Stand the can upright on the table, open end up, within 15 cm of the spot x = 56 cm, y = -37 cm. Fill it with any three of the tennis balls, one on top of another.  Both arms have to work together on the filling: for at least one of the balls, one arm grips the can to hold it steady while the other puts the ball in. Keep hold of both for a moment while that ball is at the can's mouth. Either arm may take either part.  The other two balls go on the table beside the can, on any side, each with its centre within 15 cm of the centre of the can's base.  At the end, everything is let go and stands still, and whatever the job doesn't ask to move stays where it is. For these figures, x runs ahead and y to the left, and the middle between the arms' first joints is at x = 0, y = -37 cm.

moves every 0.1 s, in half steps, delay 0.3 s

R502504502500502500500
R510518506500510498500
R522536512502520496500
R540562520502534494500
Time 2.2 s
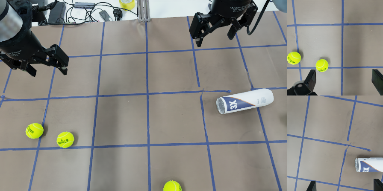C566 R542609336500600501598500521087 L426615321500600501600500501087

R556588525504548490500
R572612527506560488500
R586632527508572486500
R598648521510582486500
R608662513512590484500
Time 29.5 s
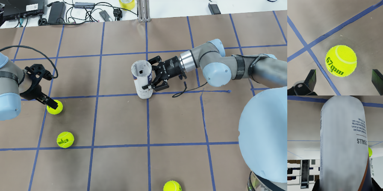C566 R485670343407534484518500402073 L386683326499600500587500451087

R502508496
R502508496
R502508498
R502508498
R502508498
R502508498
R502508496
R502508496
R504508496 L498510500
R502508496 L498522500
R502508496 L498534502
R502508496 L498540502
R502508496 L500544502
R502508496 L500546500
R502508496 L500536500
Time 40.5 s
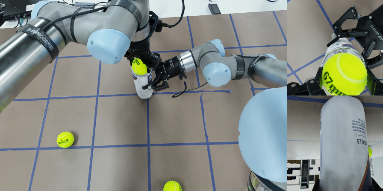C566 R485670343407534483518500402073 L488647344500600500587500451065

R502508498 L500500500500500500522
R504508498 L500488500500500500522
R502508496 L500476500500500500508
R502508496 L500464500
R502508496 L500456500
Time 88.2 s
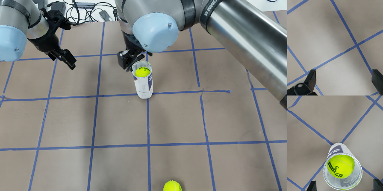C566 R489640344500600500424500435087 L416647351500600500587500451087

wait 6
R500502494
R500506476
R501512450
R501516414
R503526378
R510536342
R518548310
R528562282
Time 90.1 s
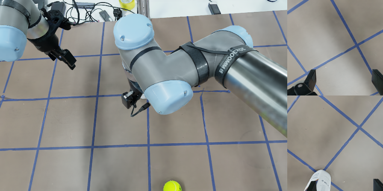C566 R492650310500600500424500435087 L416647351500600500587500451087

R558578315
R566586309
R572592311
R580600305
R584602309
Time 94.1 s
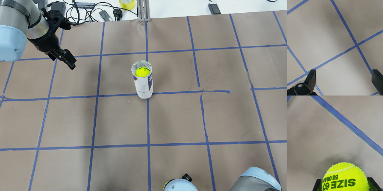C566 R512697240500600500424500435069 L416647351500600500587500451087

R502480498498500498460
R502468496
R500458500
R500464500
R500474500
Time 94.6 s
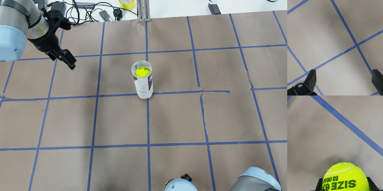C566 R512696240500600500424500435066 L416647351500600500587500451087

R500484500
R500492502
R500494502
R498498502
R500498502
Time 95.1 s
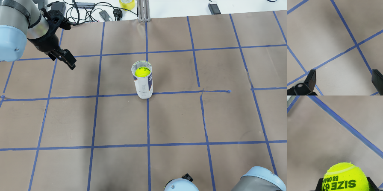C566 R512692240500600500424500435066 L416647351500600500587500451087

R500500500
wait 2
R492498516
R473490558
R449480621
R426474695500498500490
R413476761500496500490
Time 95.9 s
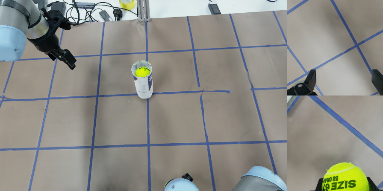C566 R512691241500600500424500435066 L416647351500600500587500451087

R430484721
R435496753
R447510771500496500490
R462512718
R472522728
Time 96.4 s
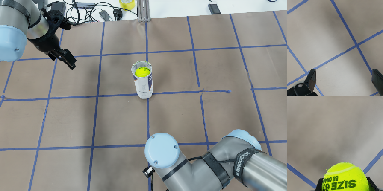C566 R502687268500600500425500434066 L416647351500600500587500451087

R484528708500496500490
R490526676
R497522624
R499516576
R502510540
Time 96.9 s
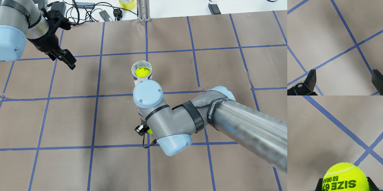C566 R496689303500600500426500433066 L416647351500600500587500451087

R502506520
R502504508
R500502504
hold
hold
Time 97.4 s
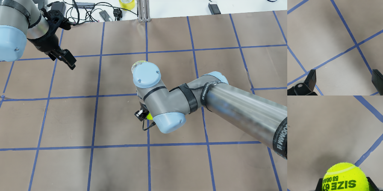C566 R495691315500600500427500432066 L416647351500600500587500451087

hold
hold
hold
hold
hold
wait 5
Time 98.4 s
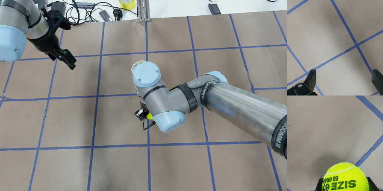C566 R495691315500600500427500432066 L416647351500600500587500451087

R500512500
R500524500
R500536500
R502536500
R502532500
R502526500
R502520500498500500522
R502514500498500500522
R502510500498500500522
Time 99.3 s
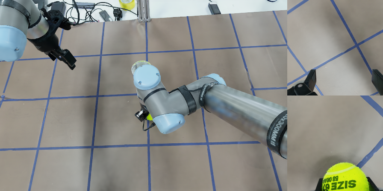C566 R495695316500600501427500432066 L416647351500600500587500451087

R502506500500500500522
R502494500500500500517
R502480500
R502468500
R500456500
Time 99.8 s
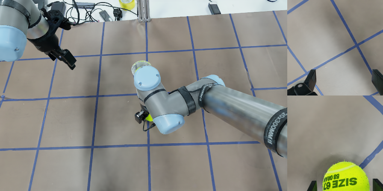C566 R495696315500600500427500432086 L416647351500600500587500451087

R500450502
R500448502
R500448502
R500446502
R500446502
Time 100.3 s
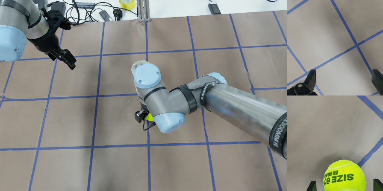C566 R495692315500600500427500432087 L416647351500600500587500451087

R500446500
R500446500
R498446500
R498458500
R498470502
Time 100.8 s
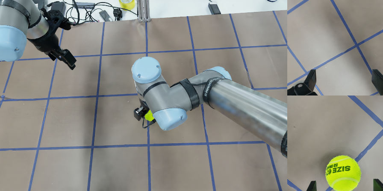C566 R495685315500600500427500432087 L416647351500600500587500451087

R498482500
R498490500
R498494500
R498494500
R498496500
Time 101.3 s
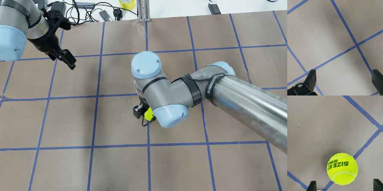C566 R496680315500600500427500432087 L416647351500600500587500451087

hold
hold
hold
hold
hold
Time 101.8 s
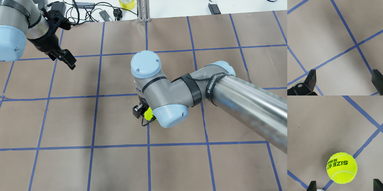C566 R495679315500600500427500432087 L416647351500600500587500451087

R508500504
R528502514
R560502531
R600502547
R643502562
R685502572
R727502574
R763502571
R713502550
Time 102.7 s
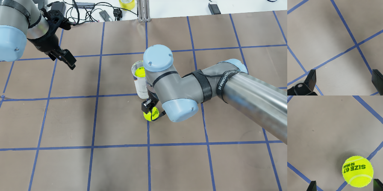C566 R506679321500600500427500432087 L416647351500600500587500451087

R736504538
R760504525
R710504514
R744504499
R770504477
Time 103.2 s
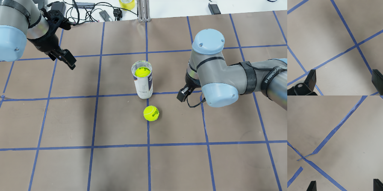C566 R540679330500600500427500432087 L416647351500600500587500451087

R718504476
R746504455
R763506429
R711504436
R729506410
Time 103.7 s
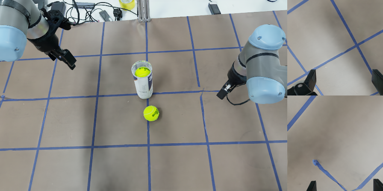C566 R577680330500600500427500432087 L416647351500600500587500451087

R737506384
R687506402
R697506378
R695508358
R700508332
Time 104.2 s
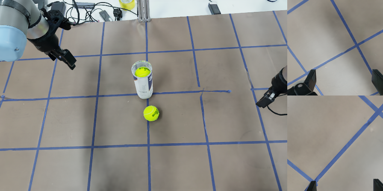C566 R612680319500600500427500432087 L416647351500600500587500451087

R653506362
R644508349
R630508345
R622508335
R612508333
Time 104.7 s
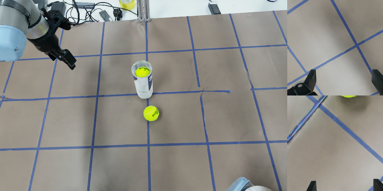C566 R641681299500600500427500432087 L416647351500600500587500451087

R594508343
R573508361
R555506387
R537506416
R523504446
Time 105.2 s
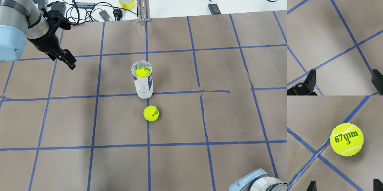C566 R659682276500600500427500432087 L416647351500600500587500451087

R512504468
R504502484
R502502492
R500502496
hold
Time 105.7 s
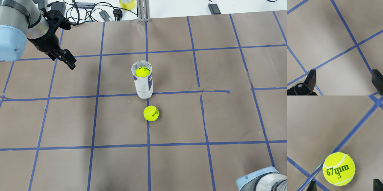C566 R664682264500600500427500432087 L416647351500600500587500451087

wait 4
R504510502
R506520506
R508532508
R510540508
R508544508
R506546506
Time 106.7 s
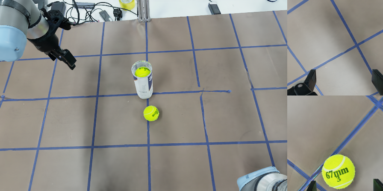C566 R665684263500600500427500432087 L416647351500600500587500451087

R504536506
R502536504
R500534502
R500530502
R498530502
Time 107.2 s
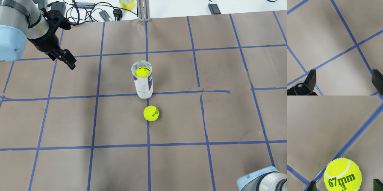C566 R666690264500600500427500432087 L416647351500600500587500451087

R498530502
R498528502
R498522502
R500516500500500500460
R500512500500500500460
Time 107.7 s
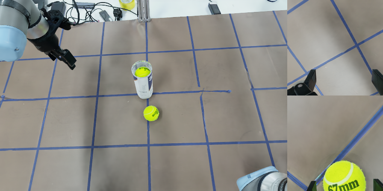C566 R666694264500600500427500432087 L416647351500600500587500451087

R500508500500500500460
R500506500
R500504500500500500460
R498504500500500500460
R498492500500500500460
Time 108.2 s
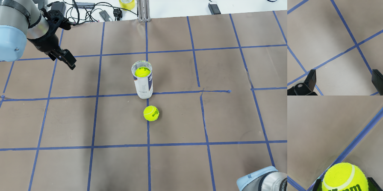C566 R666697264500600500427500432069 L416647351500600500587500451087

R498480500500500500460
R498468500
R500458502
R502464502
R502474502
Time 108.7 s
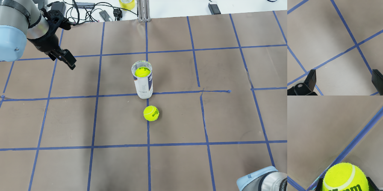C566 R666696264500600500427500432065 L416647351500600500587500451087

R502484502
R502490502
R502494500
hold
hold
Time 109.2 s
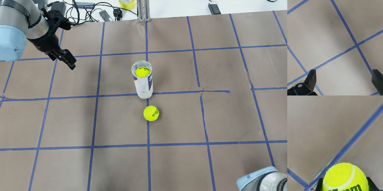C566 R666692264500600500427500432065 L416647351500600500587500451087

hold
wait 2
R498502506
R492502522
R483502548500498502490
R471498580500496502490
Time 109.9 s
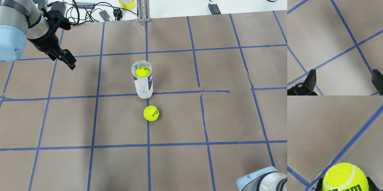C566 R666691264500600500427501432065 L416647351500600500587500451087

R457496614498494502490
R436496647498492500490
R412496675498492500490
R384496699498490500490
R352496716500490500490
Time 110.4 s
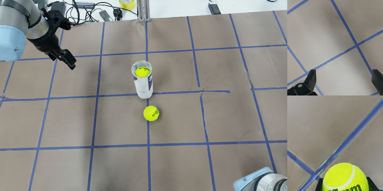C566 R663691273500600500428500431065 L416647351500600500587500451087

R376496669500492500490
R348498674500490500490
R316498678500490500490
R347500640498492500490
R308500650498492500490
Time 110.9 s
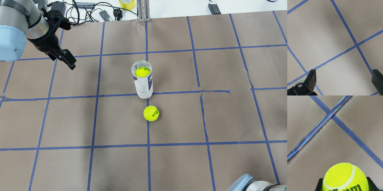C566 R647690301500600500431500428065 L416647351500600500587500451087

R272500650498490500490
R311500618500492500490
R271502618500490500490
R237502609500490500490
R283502582500492500490
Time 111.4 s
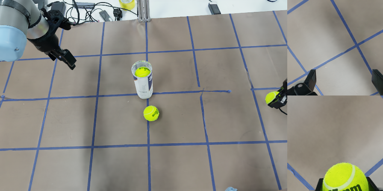C566 R621690325500600500434500425065 L416647351500600500587500451087

R249504575500492500490
R227504559500492500490
R280504542498492500490
R258504529498492500490
R248504513500492500490
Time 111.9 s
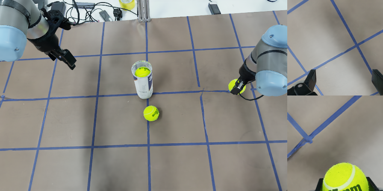C566 R586690341500600500438500422065 L416647351500600500587500451087

R300504506500494500490
R290504494500494500490
R296504484500494498490
R302504476500494498490
R324504472
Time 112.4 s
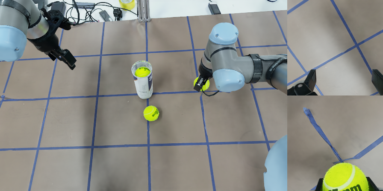C566 R550691346500600500441500419065 L416647351500600500587500451087

R364504475
R412502481
R448502487
R474502494
R488500496
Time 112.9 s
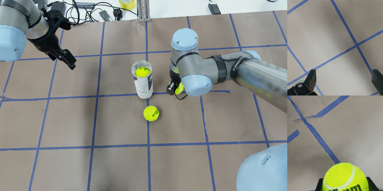C566 R523691343500600500443500418065 L416647351500600500587500451087

R494500498
hold
hold
hold
hold
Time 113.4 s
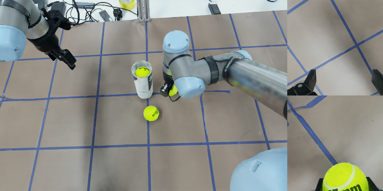C566 R518691342500600500444500417065 L416647351500600500587500451087

R502512500
R502524500
R502536502
R502534500
R502530500
R502524500
R502516500500500500522
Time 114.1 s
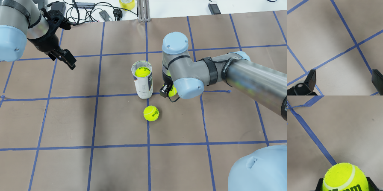C566 R518693342500600500444500417065 L416647351500600500587500451087

R502512500500500500522
R502506500500500500522
R502506500500500500522
R502494498500500500518
R502478500
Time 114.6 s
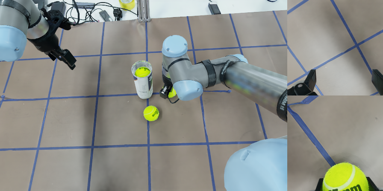C566 R518696342500600500444500417067 L416647351500600500587500451087

R502466500
R502454500
R502448502
R502448502
R502446502
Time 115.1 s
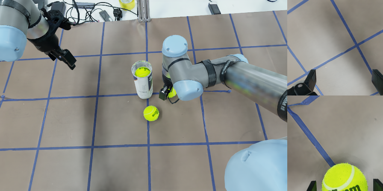C566 R518695341501600500444500417086 L416647351500600500587500451087

R502446502
R500458502
R500470502
R500482502
R500488502
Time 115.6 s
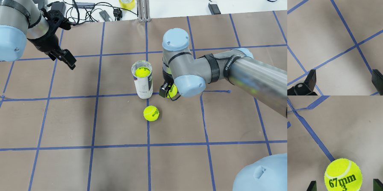C566 R518688341501600500444500417086 L416647351500600500587500451087

R500492502
R500494502
hold
hold
hold
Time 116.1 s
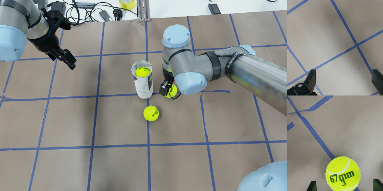C566 R518685342500600500444500417086 L416647351500600500587500451087

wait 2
R518464502
R554378505
R590294497
R582312497
R580318487
R554376487
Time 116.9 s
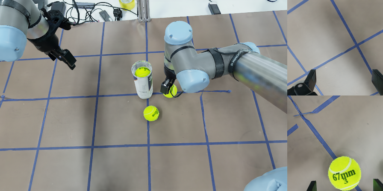C566 R520680342500600500444501417086 L416647351500600500587500451087

R534422488
R518456492
R508478496
R504490498
R502496500
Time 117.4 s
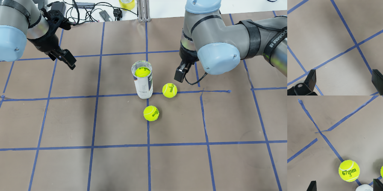C566 R531656341500600500444501417086 L416647351500600500587500451087

hold
hold
hold
hold
hold
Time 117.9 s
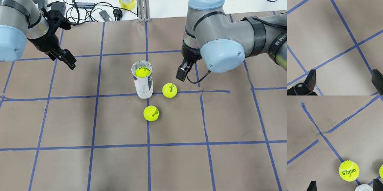C566 R531654341500600500444501417086 L416647351500600500587500451087

hold
hold
hold
hold
hold
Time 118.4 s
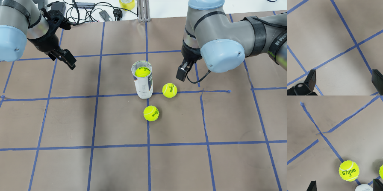C566 R531654341500600500444501417086 L416647351500600500587500451087

hold
hold
hold
hold
hold
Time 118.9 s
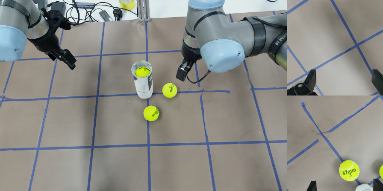C566 R531654341500600500444501417086 L416647351500600500587500451087

done
